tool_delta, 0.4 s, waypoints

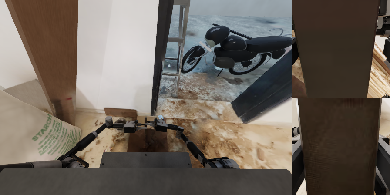R 1 766 361, -99 -11 13, 1 71 71, 46. L -4 784 337, 100 0 -1, 0 -70 -71, 64. Base. Camera 1020, 0 77 63, 100 0 0

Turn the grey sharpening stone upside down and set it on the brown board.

R488507494496489494454 L496498460505501495499 B500500500
